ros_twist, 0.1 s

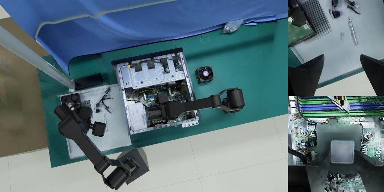R 180 15 29, 23 1 -97, -32 -94 -8, 35. L 283 372 145, 1 -4 -100, -69 -73 2, 60. Camera 134 168 1140, 13 -10 -99, -52 -85 1

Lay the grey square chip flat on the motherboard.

right_twist: {linear: {x: 0.002, y: -0.012, z: 0.017}, angular: {x: 0.00, y: 0.00, z: 0.00}}
right_gripper: {position: 0.034}
left_twist: {linear: {x: 0.000, y: 0.000, z: 0.000}, angular: {x: 0.00, y: 0.00, z: 0.00}}
left_gripper: {position: 0.060}
